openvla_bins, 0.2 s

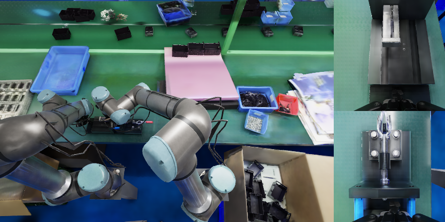R -297 72 1052, -1 48 87, -2 87 -48, 0. L -483 71 1105, 34 47 82, -2 87 -49, 0. Camera 1039, 0 -49 -87

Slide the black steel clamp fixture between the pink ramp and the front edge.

131 129 130 128 128 128 0 131 128 129 128 129 128 1
